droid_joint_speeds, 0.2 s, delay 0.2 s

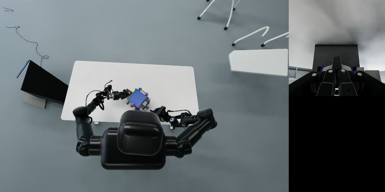R joints 55 -41 -26 109 -113 -8 -25, 275 -113 68, 44 56 -71, -79 62 0, 3. L joints -44 14 -14 -39 42 -44 -24, 417 65 98, 26 -89 -38, 24 -32 92, 0. Camera 10 -45 1283, 31 0 -95, 2 -100 1

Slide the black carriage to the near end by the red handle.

[0.00, 0.00, 0.00, 0.00, 0.00, 0.00, 0.00, 0.97, 0.01, 0.02, 0.01, -0.04, -0.01, 0.02, 0.01, 1.00]
